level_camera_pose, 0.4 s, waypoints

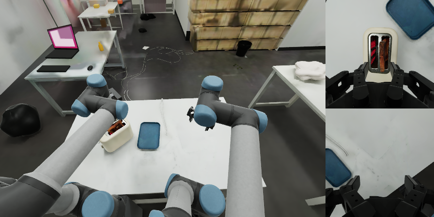R 188 621 422, 0 100 2, 79 1 -61, 85. L -326 665 527, -8 99 9, 69 12 -71, 44. Camera 973, -1 75 66, 100 1 0
R547655356500600502579501439085 L419666382492599509569512429044

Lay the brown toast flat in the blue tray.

R547655355 L418696382492599509569512429044
